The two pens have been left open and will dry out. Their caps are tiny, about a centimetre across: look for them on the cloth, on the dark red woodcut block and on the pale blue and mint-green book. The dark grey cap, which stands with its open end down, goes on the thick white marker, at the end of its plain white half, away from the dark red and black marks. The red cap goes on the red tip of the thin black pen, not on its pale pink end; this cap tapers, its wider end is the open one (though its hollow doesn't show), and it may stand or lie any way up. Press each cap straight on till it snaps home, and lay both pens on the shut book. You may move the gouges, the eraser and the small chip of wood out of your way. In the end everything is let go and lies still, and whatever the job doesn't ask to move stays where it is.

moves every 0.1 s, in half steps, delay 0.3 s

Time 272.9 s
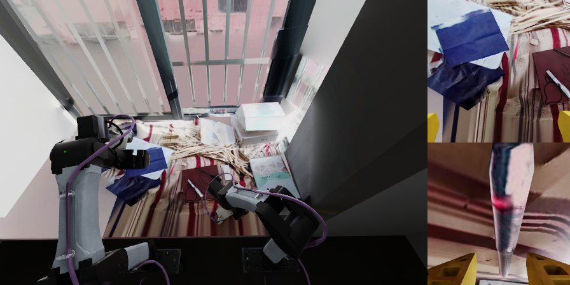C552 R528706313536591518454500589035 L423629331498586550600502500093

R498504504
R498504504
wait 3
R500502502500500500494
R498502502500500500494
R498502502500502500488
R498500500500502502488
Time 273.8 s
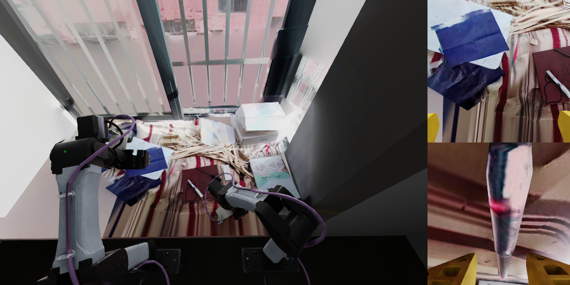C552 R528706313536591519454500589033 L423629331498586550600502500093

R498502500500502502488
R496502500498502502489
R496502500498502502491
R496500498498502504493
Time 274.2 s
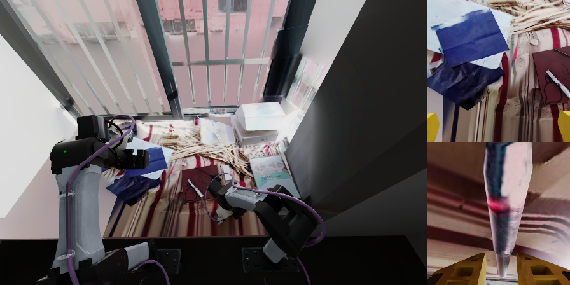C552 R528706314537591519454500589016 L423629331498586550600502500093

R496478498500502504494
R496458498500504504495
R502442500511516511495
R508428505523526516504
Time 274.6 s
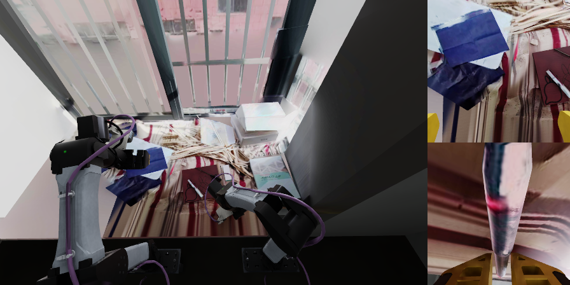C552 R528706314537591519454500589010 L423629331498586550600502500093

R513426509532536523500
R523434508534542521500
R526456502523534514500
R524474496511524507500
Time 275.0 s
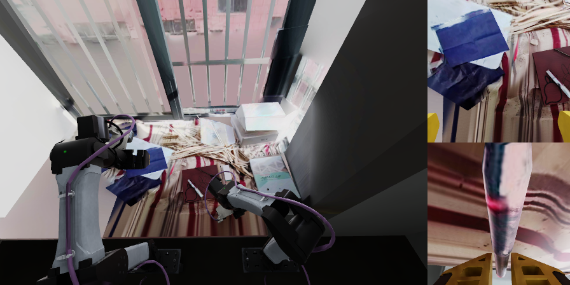C552 R527699315533591524459490591010 L423629331498586550600502500093

R519488492504516502500
R517490491502512500500
R515490491502510500500
R515490493502508500500
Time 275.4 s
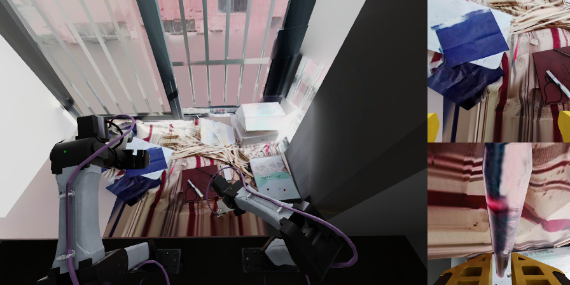C552 R529695316530591529470480593010 L423629331498586550600502500093

R515490493502508500500
R515490493502508500500
R513490493502508500500
R513490493502508500500
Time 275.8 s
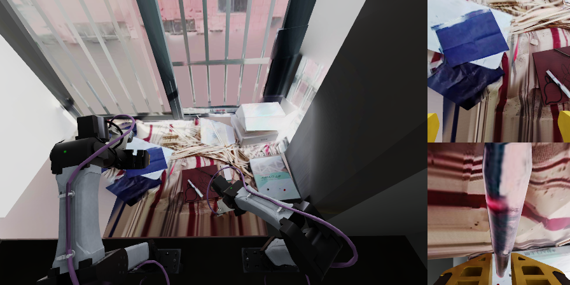C552 R529695316531591529471480594010 L423629331498586550600502500093

R513490493502508500500
R513490493502506500500
R513490493502506500500
R513490493502506500500
R513490493502506500500
R513490493502506500500
R513490493502506500500
R513490493502506500500
R508492497
R506496499
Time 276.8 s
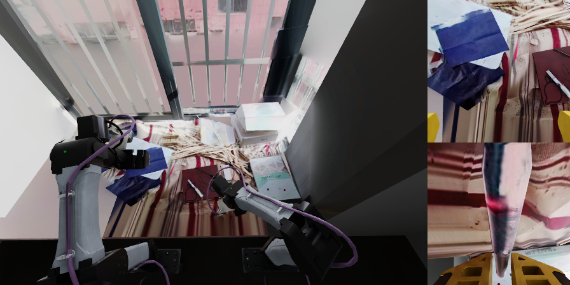C552 R529695315531591529472480594010 L423629331498586550600502500093

R504498498
hold
hold
R510488503509514507500 L514504501498500498500
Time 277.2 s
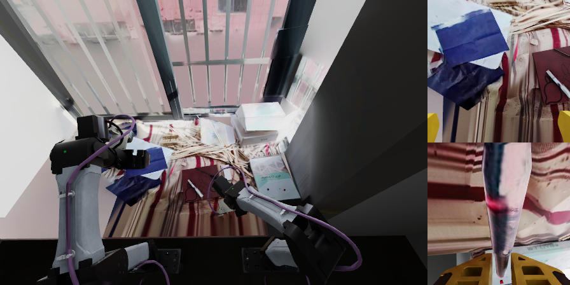C552 R530694315531590529473479594010 L423629331498586550600502500093

R519478508521526514500 L528510503496502496500
R525472510531534517500 L546516506493502491500
R525470514534538519500 L558524507489500489500
R522472518534538519500 L570530508485498485500
R522474520536540521500 L576538507482498480500
R512480519529530517500 L554532503483494484500
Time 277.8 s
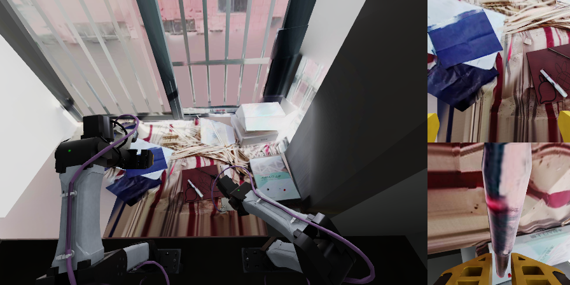C552 R534691315530589533486470594010 L428629332502587550600499497093

R508480521529528517500 L556532503481494484500
R508480525533530517500 L566530504482496482500
R508482525529526517500 L562528502484498482500
R508480525532528519500 L568530502480498480500
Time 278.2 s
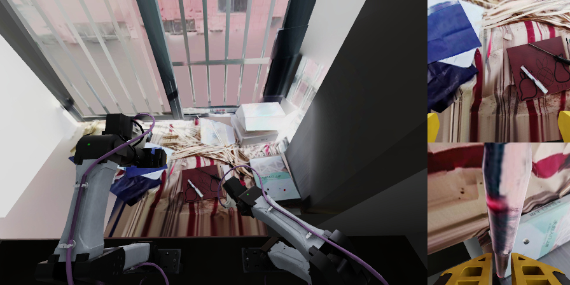C552 R539687315531586540506457590010 L439633334509590544600492496093

R509476529536530519500 L576530501478498476500
R506480527533526517500 L570526500480500478500
R507478529534528519500 L576526501480502474500
R509476531536532519500 L580524503480502472500
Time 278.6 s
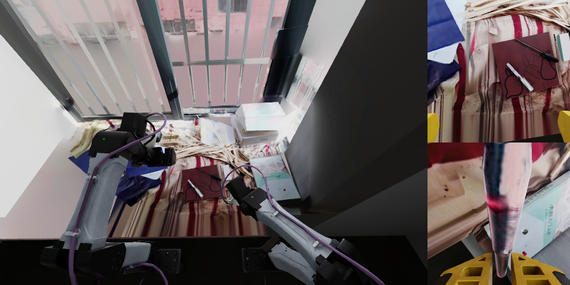C552 R541685316532584544518449584010 L447637335515592538599486496093

R507478529533526517500 L572518503482502476500
R507474529536530519500 L580522507480502474500
R509474531538532522500 L585520510481502470500
R507476529534528519500 L572510509486502475500
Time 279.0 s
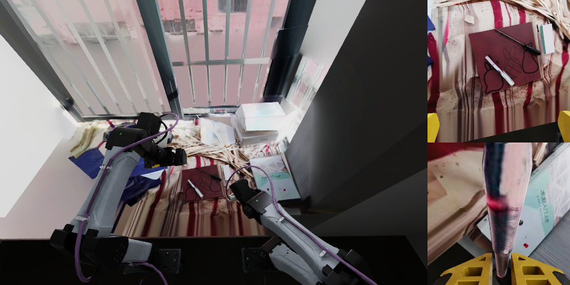C552 R545683317534580550534440573010 L459642335525593526597475496093

R509474531536530519500 L579510511485502470500
R511474531540532520500 L585510512483502468500
R509476529535526517500 L573506511486502473500
R511474531538530520500 L581508511486504473500
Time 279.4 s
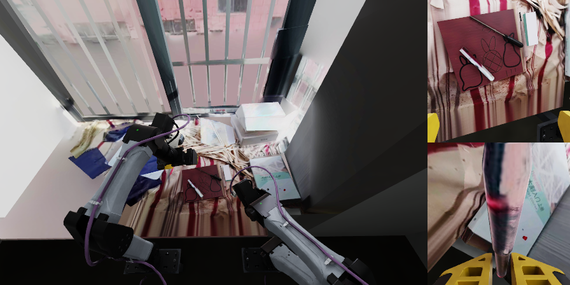C552 R547682318536576554547435560010 L469647336534592517594466497093

R513472533542532522500 L587506512485504468500
R509476531537526517500 L573502511488504473500
R511474531538528520500 L579506511485504470500
R513470533542532520500 L587504512483504468500
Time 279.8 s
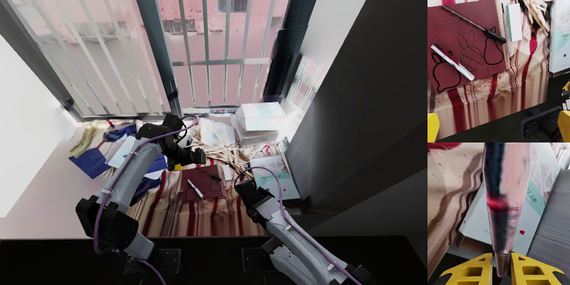C552 R550680319539572558558432545010 L479650337544590509590456499093

R511474531539528518500 L574500509486504473500
R513472531541530518500 L581504509485504470500
R517470532544532520500 L587502510483504468500
R513472531539526518500 L576500509484504472500
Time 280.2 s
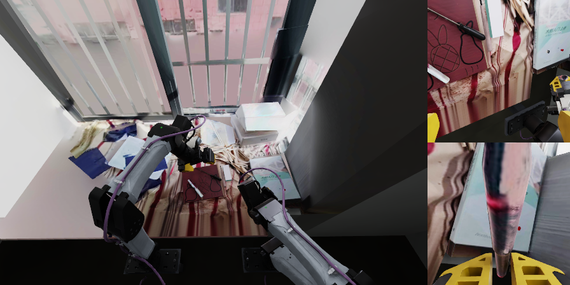C552 R553679320543567560567431528010 L489654339552585501585448502093

R513472531540528520500 L583504510482506472500
R515472534544532520500 L587504510481506468500
R513474529539528518500 L576496509484504472500
R515474530541530518500 L584502506483504470500
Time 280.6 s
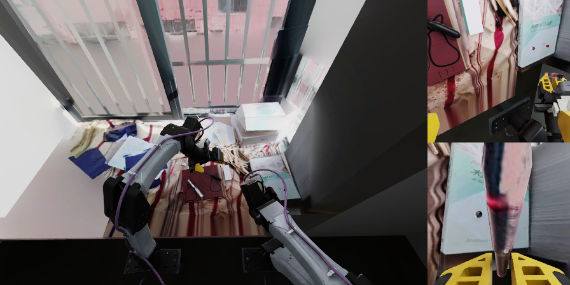C552 R556678321547563562573433513010 L497657340559580494581441504093

R519474532543532518500 L590502506481506468500
R515478530539526516500 L580498507485506470500
R519480530541530518500 L587502510483506470500
R521480532543532518500 L592504508481506468500
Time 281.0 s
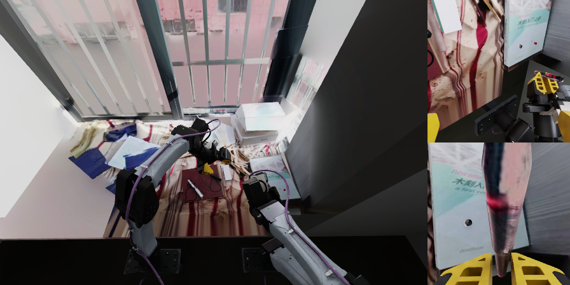C552 R560677323553558563578438492010 L508661341568573487574433509093

R517480530539528516500 L576496509484504472500
R519482530541530516500 L578500505482506472500
R523482530545532518500 L580498505482506472500
R531484533548538520500 L587500510482506472500
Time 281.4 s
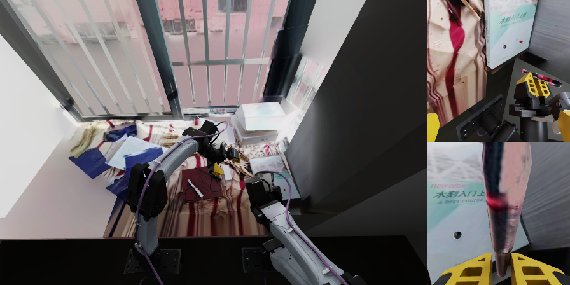C552 R563677324557554562579444475010 L517664342573565481568428512093

R533484533550540521500 L590504506482506472500
R533484535552542521500 L582504503482506474500
R535484535554542521500 L576500505484506476500
R539486536554542521500 L568494506488506477500
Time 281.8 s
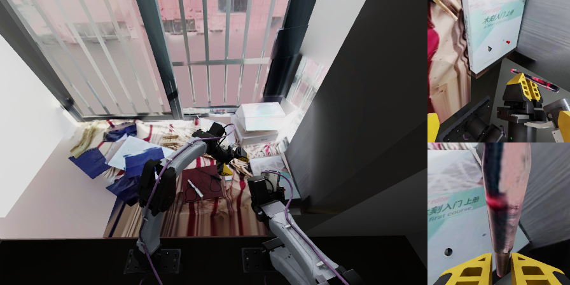C552 R568677326565549558576456453010 L529668344579556475561423517093

R541486534554542521500 L562494506490506479500
R539488534552538521500 L550494501490506481500
R533486533549534516500 L544494500491506483500
R527484535545528514500 L536492499491506485500
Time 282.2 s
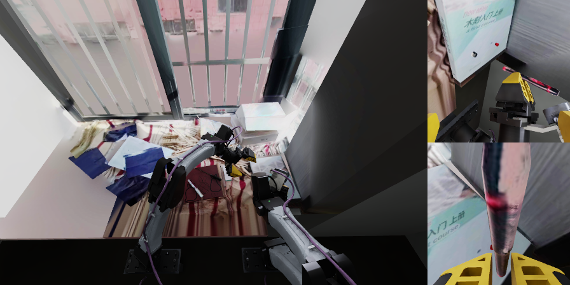C552 R574678328571546553569470434010 L537670345582550472556420521093

R517482532537520509500 L528492499493504487500
R513480531533516507500 L526492496495506489500
R513482531532514505500 L525494494495506489500
R515486530528514505500 L525496494493506491500
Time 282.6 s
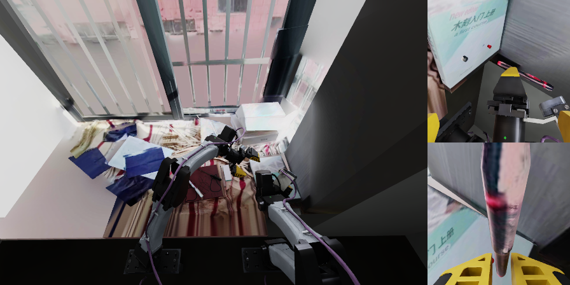C552 R579680329576545547558485420010 L541671346584546471553418523093

R514486527526512504500 L523498492493506491500
R508488527522508502500 L523498494493506491500
R504490526520504500500 L525496494495506491500
R502488524518504500500 L523496494495506491500
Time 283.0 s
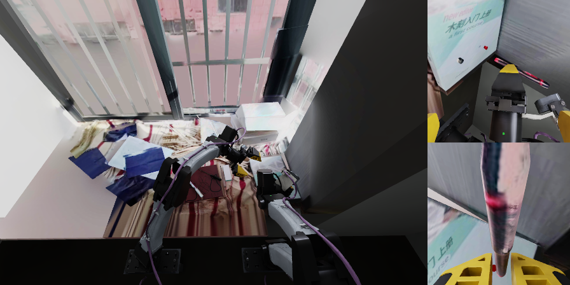C552 R581681330578544544553493415010 L543671346585545471552418524093

R502488520516504499500 L521496494495506491500
R503488516514502499500 L517494493497506492500
R503488516512502499500 L515494493497506492500
R503488516512502499500 L515494493497506492500
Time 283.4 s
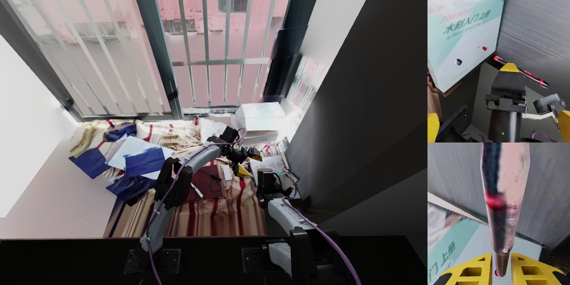C552 R581681331578543545552496414010 L544671346585544470551418524093

R503490514510502499500 L515496493495506491500
R503490514510502499500 L515496493495506491500
R503490514510502499500 L513496491495506493500
R503490514510502499500 L513498491495506493500
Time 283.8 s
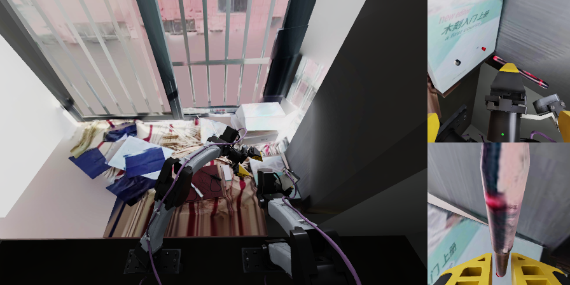C552 R581681331578543545552497414010 L544671346585544471551417524093

R503490514510502499500 L513498491495506493500
R503490514510502499500 L513498491495506493500
R501490512508502499500 L513498491495506493500
R501492508506502499500 L513498491495506493500
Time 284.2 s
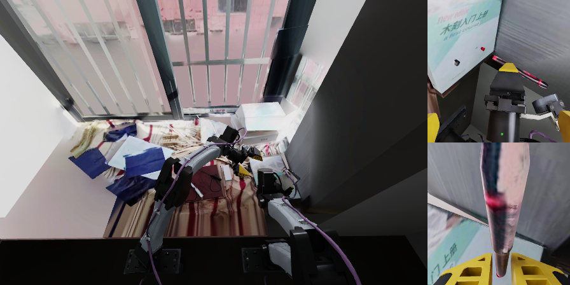C552 R582681332578543546551498414010 L544671346585543471551417524093

R501492506 L513498491495508493500
R499494506 L513498493497506494500
R499494506 L509498495498504496500
R499494506 L505496494
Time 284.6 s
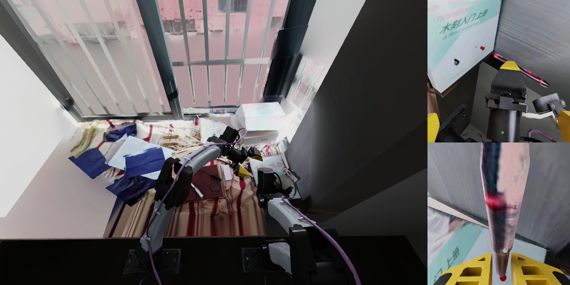C552 R582681333579542546551499414010 L545671346585542469550417525093

R499494506 L502496496
R499494506 L502496496
R499494506 L502496496
R499494506 L502496496
R499494506 L502496496
R499494506 L502498496
R500494504
R500494504
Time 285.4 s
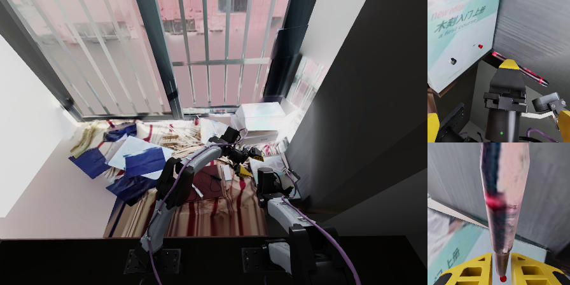C552 R582681333579541546551499414010 L546671346585541468549417525093

R498494504
R498496504
R500504504500500500500
R500510502496500500500
R500510502
R500512502496500498500
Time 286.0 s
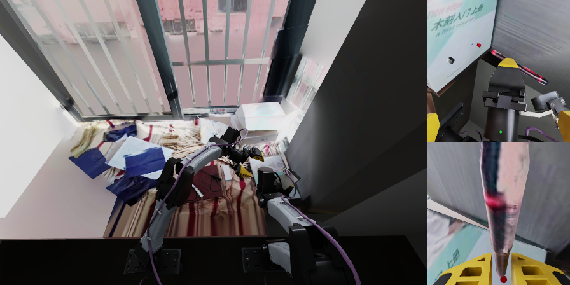C552 R582681333579541546550500413010 L546670345586540468549416524093

R502512502496500498500
R502514502
R500512500494500499500
R500512498494500499500
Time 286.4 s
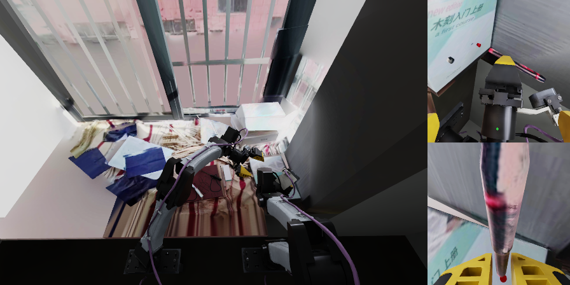C552 R582683333579541544550498413010 L546670345586540468549416524093

R500510498
R500506498
hold
hold
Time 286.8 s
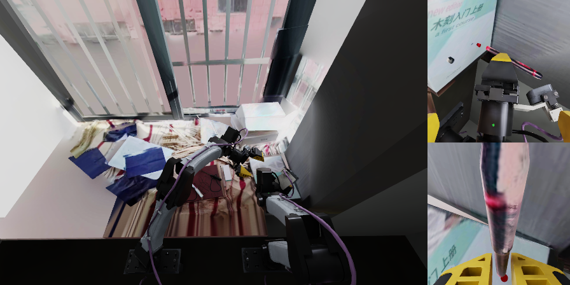C552 R582685333579542544550496413010 L546670345586540468549416524093

hold
R500504498
R500506498496500498500
R500510498494500499500
R500512498494500499500
R500510498494500499500
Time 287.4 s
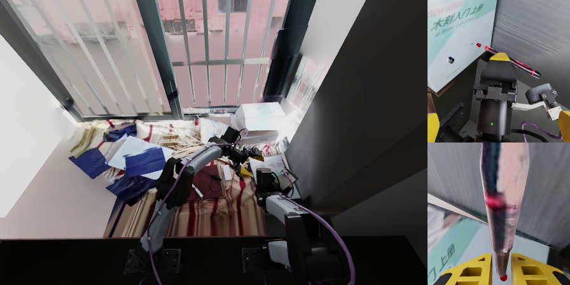C552 R582685333580542543550495413010 L546670345586540468549416524093

R500510498
R500510498494500499500
R500510498
R500506498
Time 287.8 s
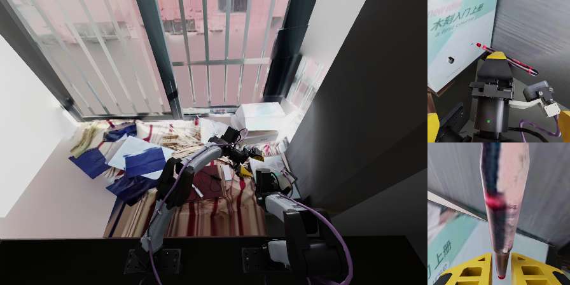C552 R582687333580543542550492413010 L546670345586540468549416524093

hold
hold
hold
R497518494492496503500
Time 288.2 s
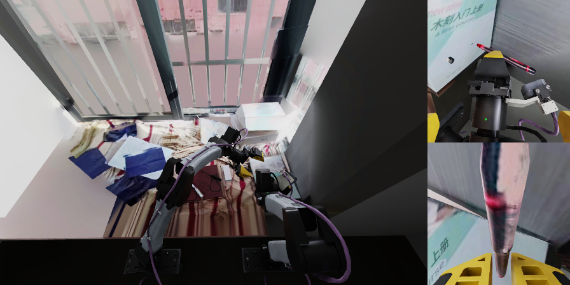C552 R582688333580544541550491414010 L546670345586540468549416524093

R493536487486494505500
R490548481479492508500
R488554475477490512500
R485560470473490514500
R485560470473490514500
R483566466470488515500
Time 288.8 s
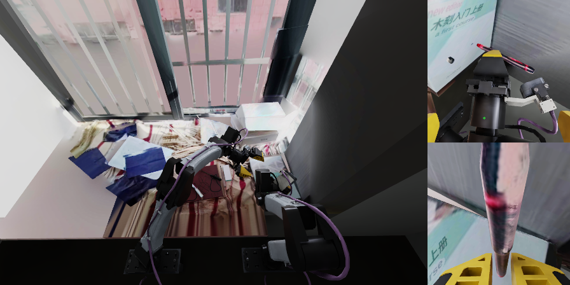C552 R582688333580544541549490414010 L546670345586540468549416524093

R481570464468488515500
R481574462466486517500
R480578458464486519500
R478582454462486519500
R476588452458484520500
R476588452458484520500
R476586452458486520500
R476586452460486520500
R478584452460486520500
R476584452458484520500
R476584452458484520500
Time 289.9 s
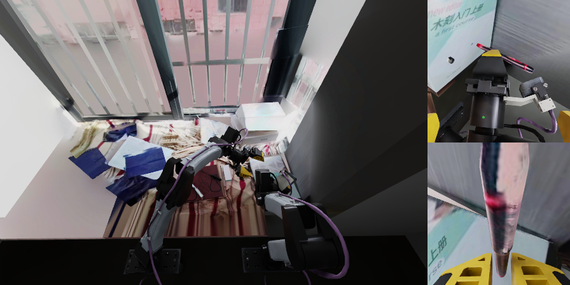C552 R582689333580544541549490413010 L546670345586540468549416524093

R476584452458484520500
R476584452458484520500
R476584452460484520500
R478584452460484520500
R478584452460484520500
R485558468471488513500
R491532483483494507500
R497512492494496503500
R500492502504500498500
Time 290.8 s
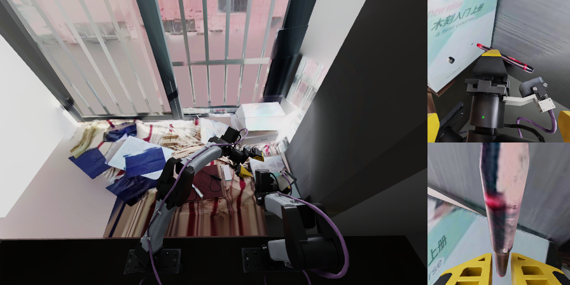C552 R582689333580544541549491413010 L546670345586540467549416524093

R500480500
R500468500
R498452500
R498438502
R498448504
R498470500
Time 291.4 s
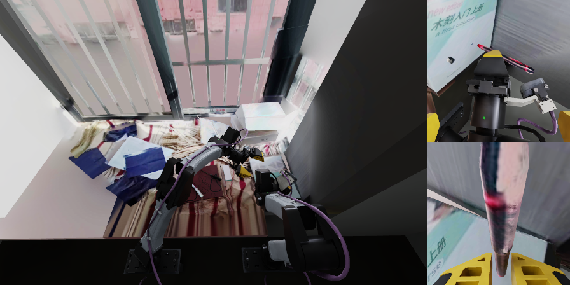C552 R582687332580544540549491413010 L546670345586540467549416524093

R498488496
R498492496
R498488500
R498488500
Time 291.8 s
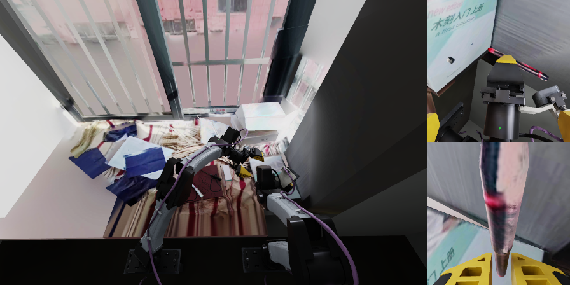C552 R582682333580543541549492413010 L546670345586540467549416524093

R498486502
R498486502
R498486502
R498486502
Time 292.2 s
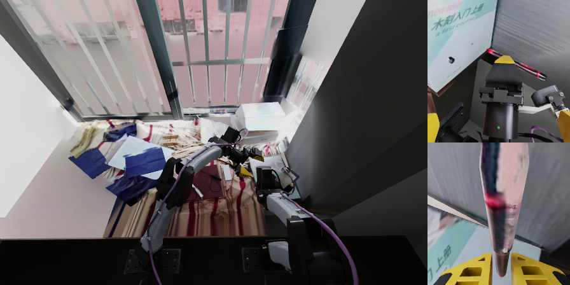C552 R582682333580544540549491413010 L546670345586540467549416524093

R498486502
R498486502
R498486502
R498486502
R498486504
R500488504
R500492504
R498496502
R498496502
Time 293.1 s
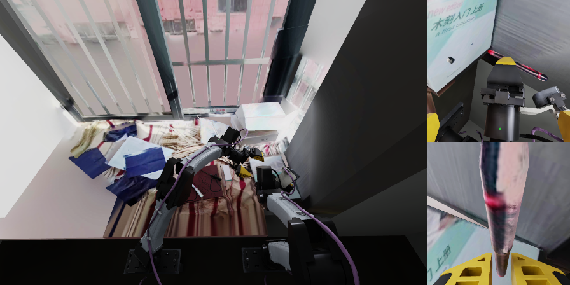C552 R582681333580543541549491413010 L546670345586540467549416524093

R498496502
R500496502
R500496504
R500496504
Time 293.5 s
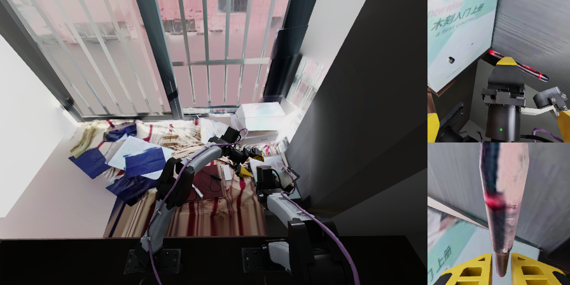C552 R582681332580544540549490413010 L546670345586540467549416524093

R500496504
R498496504
R497478506501502506500 L480506498503496508460
R495462510503506512500 L462512497505492514460
R488462521506514527500 L436516496512484525464
R482478526505520539500 L422500499519478532484
R476508524500522548500 L413472506529474535492
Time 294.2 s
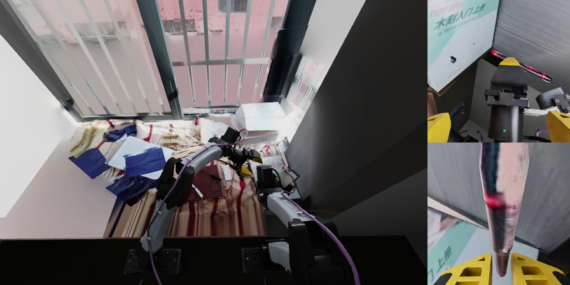C552 R582678334580544540548492413010 L545674344584542467551418527054

R472538518493524554500 L412456514535472535500
R473554510491526557500 L414464514535472539500
R473552508493528558500 L413482510530472543500
R473548510495528558500 L413494510528472547500
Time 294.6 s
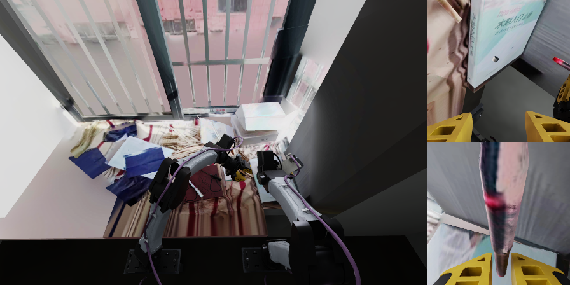C552 R580669342576554537539508408010 L534680341578557476562427529039

R471548509495528558500 L411498508526470549500
R471552509495528560500 L411494508526468549500
R469552511495528560500 L411488508526468547500
R467554511495528560500 L411486508526466547500
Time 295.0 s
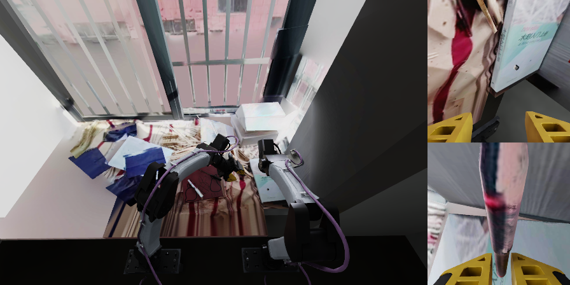C552 R577671346564571529524518405010 L524682341567574491573438528039

R465552511495528560500 L413486506524466546500
R465554511497526560500 L415488502524466548500
R465554511497528560500 L413488502524466548500
R463554513496526562500 L409488502526464549500
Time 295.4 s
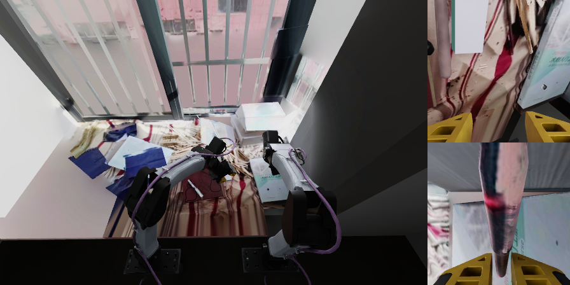C552 R575673351549584525505526403010 L513685341550586505581451532039

R460554516496526562500 L405486501526464549500
R460554516498526562500 L403484503526464549500
R458552516498526562500 L403482505528464549500
R458552516498526564500 L399484505528464549500
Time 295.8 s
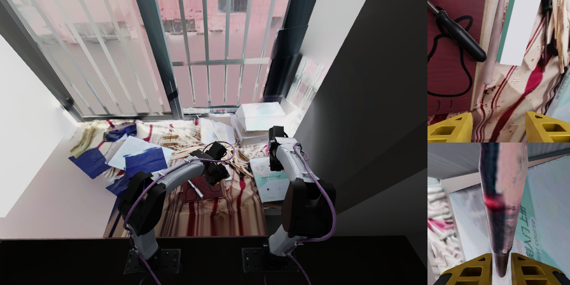C552 R573676354533592523488528405010 L505687340532593515586464537039

R458552520498526564500 L395484503528464549500
R458554522498526564500 L391482502530464549500
R458554524500526564500 L389482502530464549500
R457554526502528564500 L394484500530466547500
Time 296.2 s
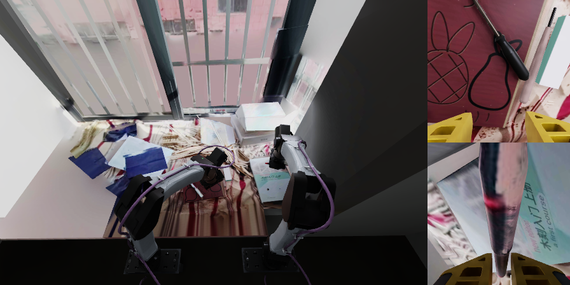C552 R570681358510597523467525409010 L494691339507596526586481547039

R459552528505526561500 L401482503528468543500
R464544525503520551500 L419476505525476534500
R466550519502516544500 L435476508524480528500
R469556511500512540500 L445478507522484524500
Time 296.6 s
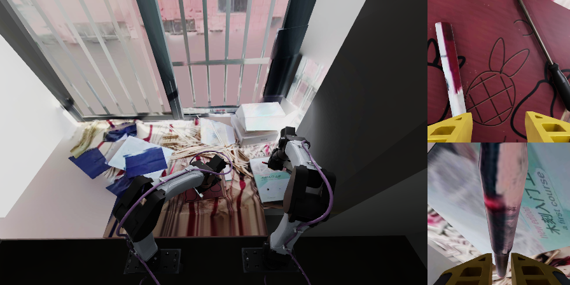C552 R568686360490597524449516415010 L481696337484593532583495556039

R472562503499512538500 L451482506520486522500
R472560495495508534500 L461480509518488518500
R474556494493504528500 L471480511517490514500
R476552494494502522500 L479482514517492510500
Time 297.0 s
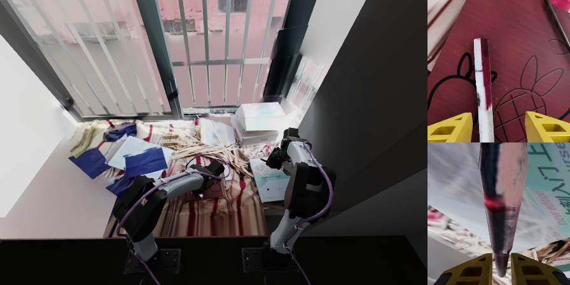C552 R566689364481594529442513419010 L476697336475590534580500560039

R477554490494502520500 L479488512515492509500
R479556486492502517500 L479490510513494509500
R479556486492500517500 L481490510513494509500
R479554486492500517500 L479494510513494511500
